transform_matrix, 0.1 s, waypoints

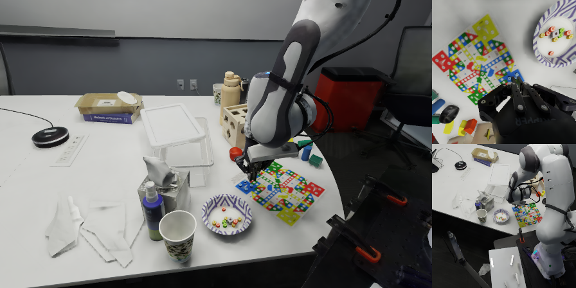R 491 7 67, 0 -2 -100, 51 86 -1, 11. Camera 167 515 590, 58 -59 -56, -70 -72 4
matrix: -0.860 0.511 -0.001 0.491 0.511 0.860 -0.016 0.007 -0.007 -0.014 -1.000 0.067; gripper: 0.011

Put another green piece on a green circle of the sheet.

matrix: -0.870 0.494 -0.002 0.493 0.494 0.870 0.000 -0.104 0.001 -0.001 -1.000 0.065; gripper: 0.000
